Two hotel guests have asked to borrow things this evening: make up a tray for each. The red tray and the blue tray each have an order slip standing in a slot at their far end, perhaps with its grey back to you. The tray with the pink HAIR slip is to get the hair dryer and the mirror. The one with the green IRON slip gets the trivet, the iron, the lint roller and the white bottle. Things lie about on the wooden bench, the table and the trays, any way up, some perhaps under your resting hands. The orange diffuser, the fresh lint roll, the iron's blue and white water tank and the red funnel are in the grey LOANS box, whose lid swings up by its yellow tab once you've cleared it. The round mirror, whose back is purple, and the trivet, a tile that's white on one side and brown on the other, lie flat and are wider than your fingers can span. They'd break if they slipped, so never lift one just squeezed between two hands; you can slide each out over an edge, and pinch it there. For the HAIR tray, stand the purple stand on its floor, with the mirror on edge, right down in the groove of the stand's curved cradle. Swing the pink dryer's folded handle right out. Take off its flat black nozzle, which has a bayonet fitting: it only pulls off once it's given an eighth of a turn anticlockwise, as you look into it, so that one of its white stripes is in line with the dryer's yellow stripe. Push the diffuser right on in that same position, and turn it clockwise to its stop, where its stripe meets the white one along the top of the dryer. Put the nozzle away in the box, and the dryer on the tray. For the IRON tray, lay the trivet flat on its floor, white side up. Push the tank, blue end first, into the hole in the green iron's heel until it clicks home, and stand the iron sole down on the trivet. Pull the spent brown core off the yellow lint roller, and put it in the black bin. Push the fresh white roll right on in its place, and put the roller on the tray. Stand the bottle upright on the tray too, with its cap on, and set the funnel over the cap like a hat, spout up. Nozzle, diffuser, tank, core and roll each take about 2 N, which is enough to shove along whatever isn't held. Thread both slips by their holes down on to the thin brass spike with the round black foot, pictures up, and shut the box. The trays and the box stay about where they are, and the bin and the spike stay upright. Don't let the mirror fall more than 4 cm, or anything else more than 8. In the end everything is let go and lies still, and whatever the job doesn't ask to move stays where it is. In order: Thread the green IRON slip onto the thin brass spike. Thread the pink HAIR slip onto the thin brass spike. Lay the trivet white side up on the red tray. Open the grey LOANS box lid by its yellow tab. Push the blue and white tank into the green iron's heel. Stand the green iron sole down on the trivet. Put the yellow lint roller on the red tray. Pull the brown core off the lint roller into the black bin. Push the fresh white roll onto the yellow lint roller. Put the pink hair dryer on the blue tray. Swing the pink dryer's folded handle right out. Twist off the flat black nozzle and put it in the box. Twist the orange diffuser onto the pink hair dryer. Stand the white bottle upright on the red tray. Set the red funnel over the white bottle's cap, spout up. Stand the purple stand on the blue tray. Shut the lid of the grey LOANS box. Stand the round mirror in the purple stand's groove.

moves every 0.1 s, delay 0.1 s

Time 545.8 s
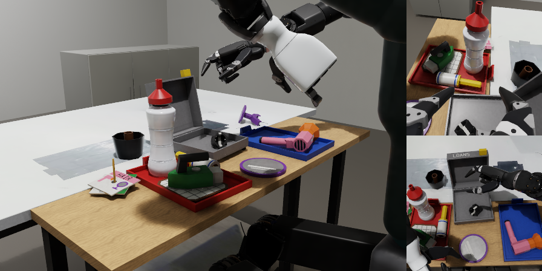C517 R506536493446556438423496563051e605489527 L549538441526575561567532432059e492460396

R526510532500511498500
R525511532500511498500
R525512532500511497500e523494506
R525512532499512497500e521493505
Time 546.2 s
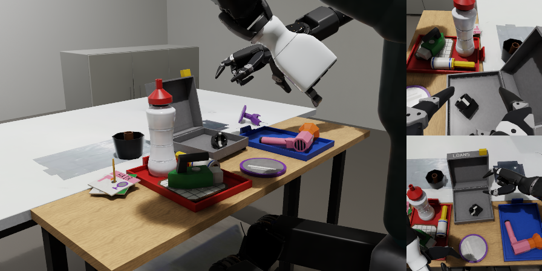C517 R515540504439558446432497573051e615489530 L549538441526575561567532432059e492460396

R524509531500511498500
R522506530500511500500
R522509530500511499500
R524514531500512498500
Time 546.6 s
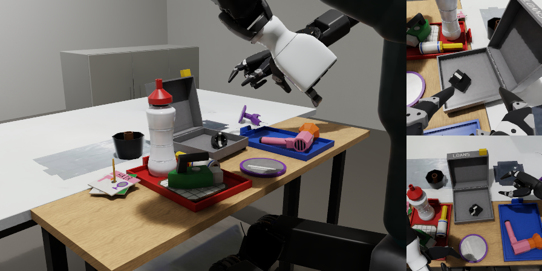C517 R524544516433560456444498582051e622488532 L549538441526575561567532432059e492460396

R523514531500512498500
R523514531499512498500e515499502
R523516531500512497500e512499501
R520513531501512498500
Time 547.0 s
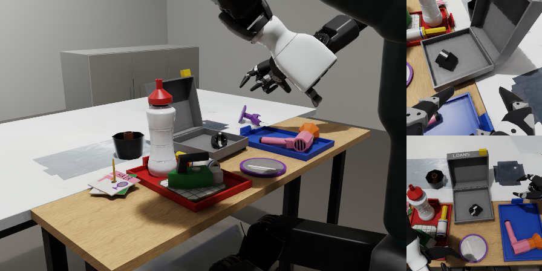C517 R533551527429562467457499590051e628489533 L549538441526575561567532432059e492460396

R518511531500512499500
R518515531499512498500
R518516534500512498500
R518516533501512498500
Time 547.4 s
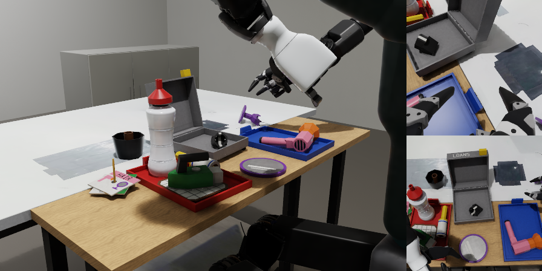C517 R539555538426564478471499596051e632491533 L549538441526575561567532432059e492460396

R516517534500513498500
R514518534500512498500
R512518533500512498500
R508519533500512498500
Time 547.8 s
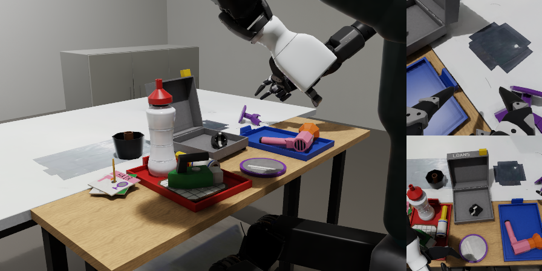C517 R545561552425566491487499599051e633494533 L549538441526575561567532432059e492460396

R503518529500510499500
R500516525500508499500
R499513518500506499500e486506499
R496510514500505500500e485504499
